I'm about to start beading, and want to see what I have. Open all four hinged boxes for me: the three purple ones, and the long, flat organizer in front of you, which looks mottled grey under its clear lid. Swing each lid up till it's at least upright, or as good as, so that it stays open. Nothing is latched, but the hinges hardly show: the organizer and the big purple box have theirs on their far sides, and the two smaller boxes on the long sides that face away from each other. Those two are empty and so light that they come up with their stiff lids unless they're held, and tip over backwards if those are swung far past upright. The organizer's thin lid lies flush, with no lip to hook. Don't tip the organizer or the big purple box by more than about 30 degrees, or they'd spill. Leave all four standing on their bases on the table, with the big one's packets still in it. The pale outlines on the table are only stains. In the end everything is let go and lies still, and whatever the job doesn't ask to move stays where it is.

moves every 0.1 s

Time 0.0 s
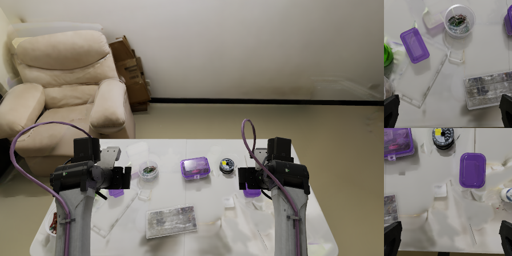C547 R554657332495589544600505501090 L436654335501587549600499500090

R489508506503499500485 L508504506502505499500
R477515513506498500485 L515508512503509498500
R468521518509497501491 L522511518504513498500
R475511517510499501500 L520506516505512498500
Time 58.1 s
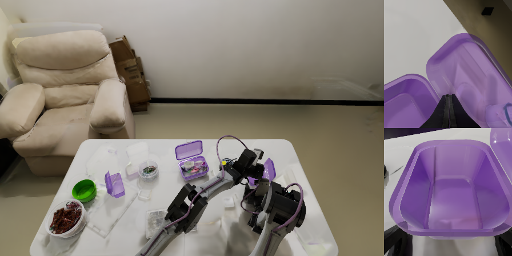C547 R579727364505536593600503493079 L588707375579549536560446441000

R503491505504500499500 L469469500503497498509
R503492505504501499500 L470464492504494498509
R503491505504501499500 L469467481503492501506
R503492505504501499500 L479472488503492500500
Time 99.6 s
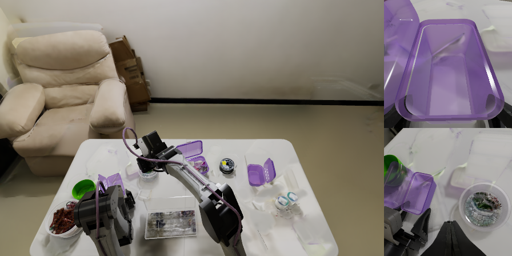C547 R446681365438571534568527568000 L414723353459537583590499544065

R511490492
R510489492
R508488494
R505492497
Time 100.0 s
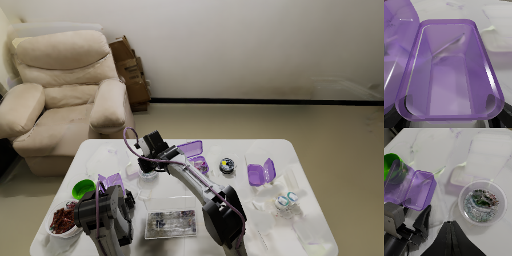C547 R448678364439571534568526569000 L414723353459537583590499545065

R503500498
R501505499
R500506500
R499503500
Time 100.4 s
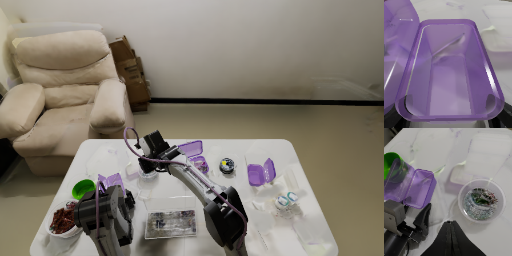C547 R449678363439572534568525569000 L414723353459537583590499545065

R499502501
R499502501
R499502501
R499502501
R499502501
R499502501
R499502501500500500530 L504500491497500498500
R499502501500500500530 L509500482493500496500
R499502501500500500540 L513495473489500495500
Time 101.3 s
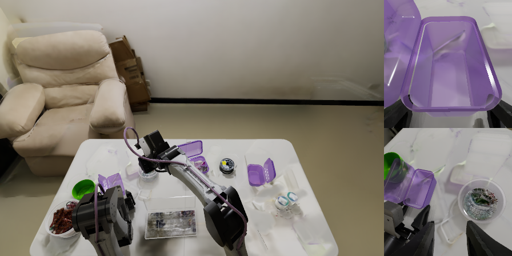C547 R449678363439572534568525569034 L415721351459540582589499545065

R499502501500500500531 L515493469486500493500
R499502501500500500540 L513494471484500493525
R499502501500500500535 L511501472482500493525
R499502501500500500521 L510511473480500493513
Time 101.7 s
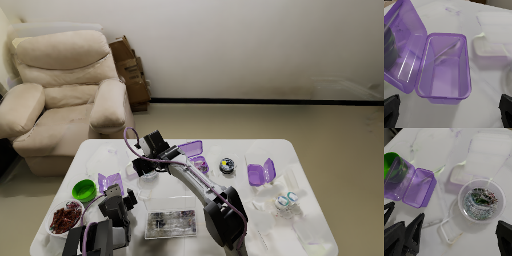C547 R449678363439572534568525569086 L418711346461545581590497545089

R499502501500500500506 L508515476481500493500
L507511482484500494500
L506507486488500496500
L505503489490501496500
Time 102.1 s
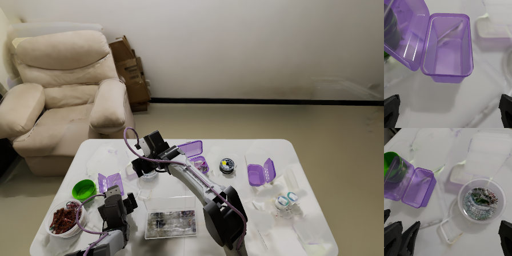C547 R449679363439572534568525569089 L419712342463556574589499545089

L505501491492501497500
L504497493494501497500
L505495494495501497500
L504497496496501498500
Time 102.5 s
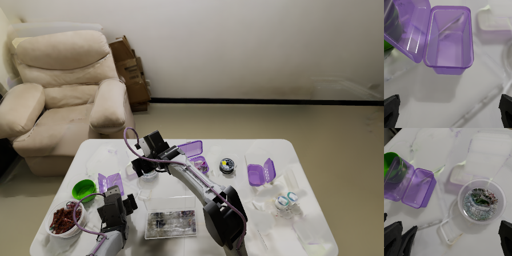C547 R449679363439572534568525569089 L420711339464560571589500545089

L503499498497501498500
L503501499
L502500501
L502497503
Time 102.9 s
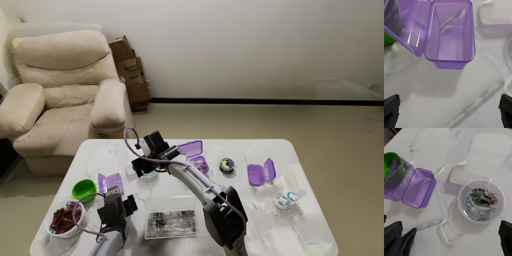C547 R449679363439572534568525569089 L420712338464563569589500545089

L502496504
L502496503
L502498502
hold
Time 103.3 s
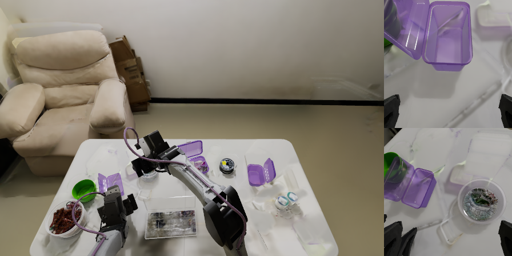C547 R449679363439572534568525569089 L420712339465563570589500545089

hold
hold
hold
hold
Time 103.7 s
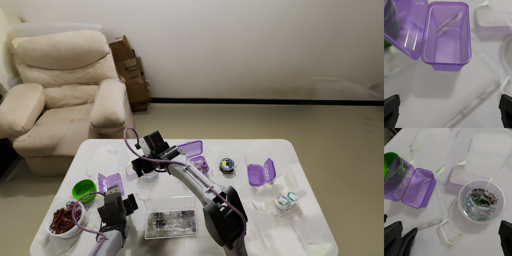C547 R449679363439572534568525569089 L421711339466563570589499545089

hold
hold
hold
hold
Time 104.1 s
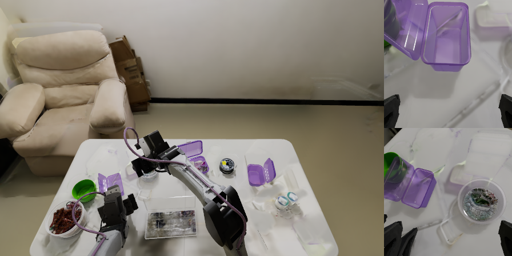C547 R449679363439572534568525569089 L421711339466563570590499545089

hold
hold
hold
hold
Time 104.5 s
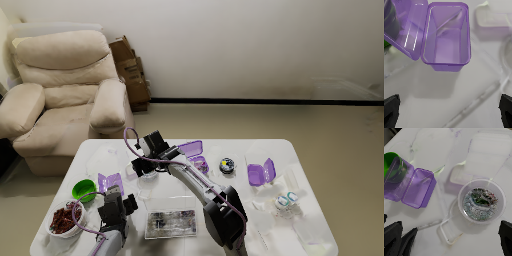C547 R449679363439572534568525569089 L421711339466563570590499545089

done
